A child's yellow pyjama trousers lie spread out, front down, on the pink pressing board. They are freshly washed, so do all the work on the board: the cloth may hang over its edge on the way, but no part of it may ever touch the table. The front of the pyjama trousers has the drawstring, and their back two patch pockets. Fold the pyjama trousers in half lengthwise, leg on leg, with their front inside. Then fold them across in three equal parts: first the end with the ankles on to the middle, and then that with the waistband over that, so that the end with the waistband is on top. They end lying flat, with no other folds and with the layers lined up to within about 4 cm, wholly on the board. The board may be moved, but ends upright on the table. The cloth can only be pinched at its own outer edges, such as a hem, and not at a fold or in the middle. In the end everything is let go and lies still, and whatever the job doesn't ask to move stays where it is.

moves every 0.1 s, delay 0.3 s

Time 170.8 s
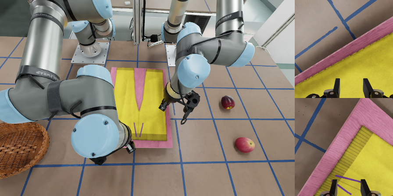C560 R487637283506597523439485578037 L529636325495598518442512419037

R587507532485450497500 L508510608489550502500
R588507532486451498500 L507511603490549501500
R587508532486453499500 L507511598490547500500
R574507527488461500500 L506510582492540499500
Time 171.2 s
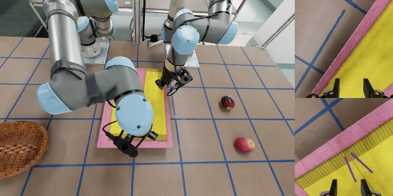C560 R504639289504599515413496550037 L531638351497599510415503447038

R561508523491468501500 L505508567494532499500
R541506516494478501500 L503506545496522499500
R525503510496486501500 L502503527497513500500
R514501505498493501500 L501502514498507500500
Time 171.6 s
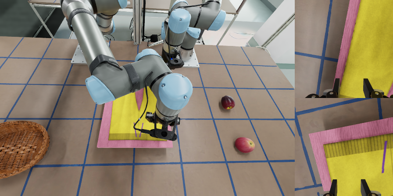C560 R524640296501600505401501514037 L532640375499600503401500483038

R507500502499496501500 L501500507499504500500
R504500501 L500500503
R502500500
hold
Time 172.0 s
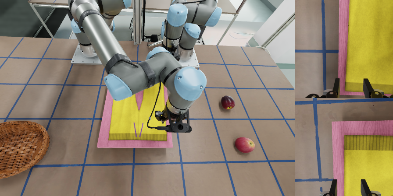C560 R532641299500600501400500499037 L533641383500600500400500497038

hold
hold
hold
R499510499 L500508496
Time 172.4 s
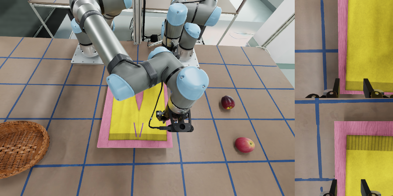C560 R533641299500600501400500498037 L533641384500600500400500499038

R498520497500501499500 L501517492
R498534496 L501530487500501500500
R497545495500502500500 L501540485
R497543495 L501542487
R497538497 L501540491
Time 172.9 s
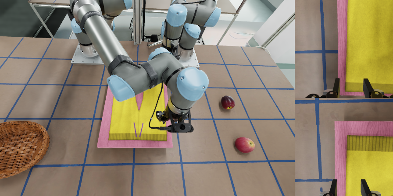C560 R533643299500600500400500498037 L533643383500600500400500499038

R498527498500501500462 L501530495500501500462
R498517499500501500462 L501520497500500500462
R498510499500501500462 L501511499500500500462
R498506499 L501506499
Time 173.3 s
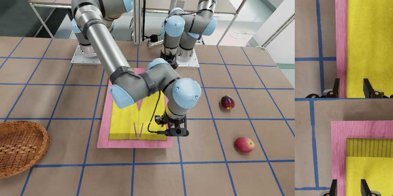C560 R532653298500600500400500499037 L533652380500600500400500500038

R498504499500500500476 L501503500501500500470
R499502499500500500489 L500502500501500500484
R499502500500500500489 L500502500501500500489
R499501500500500500489 L500501500500500500489
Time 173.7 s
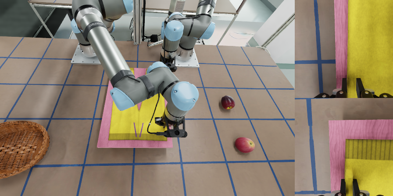C560 R532656297500600500400500499011 L533655380500600500400500500014

L500500500500500500489
hold
hold
hold
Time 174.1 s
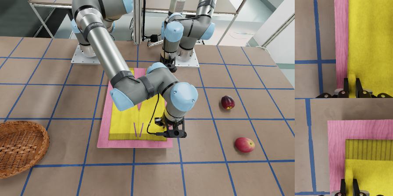C560 R532656297500600500400500499011 L533656380500600500400500500011

R498487500 L497487500
R496475500 L495476500
R490455501 L489456501
R486437500 L485441501
R477427501 L475432502
R470422501 L467428502500499500490
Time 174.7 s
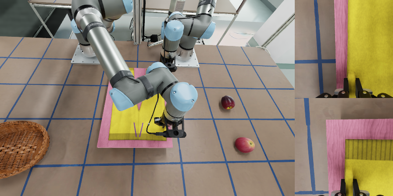C560 R531655298499600501400499499011 L533654380500600500400500500011

R461422501500499499490 L456431502
R454424501 L448434502
R445432501500499497490 L438444502500499498490
R437440501500499495490 L431453502500499496490
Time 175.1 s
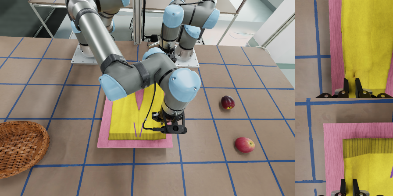C560 R526640298499600501400499499011 L527639380500600500400500500011

R430457502500499491490 L425471502500499493490
R425470502500499487490 L421485502500499490490
R424487501499499483490 L420501502500499487490
R424499501499499480490 L420513502500499485490
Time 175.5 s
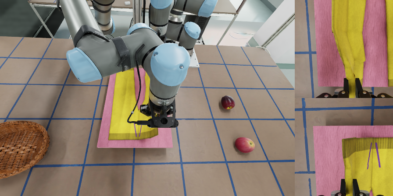C560 R513623298501600501400501499011 L513624380501600500400501499011

R427512501499499478490 L423521502500499483490
R430521502499499476490 L426527502500499482490
R435530502500500475490 L432531502500499481490
R440536502500500475490 L436533502500499481490
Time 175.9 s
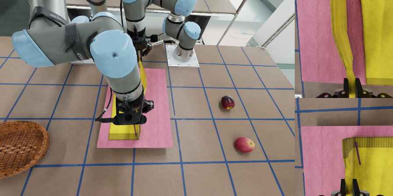C560 R495619298514599501401514498011 L495623380511599500401511499011

R446541502500500476490 L442534502500499482490
R451544501499500477490 L447535502500499483490
R458546501499500480490 L456535502500499485490
R465548501499500483490 L462535502500499487490
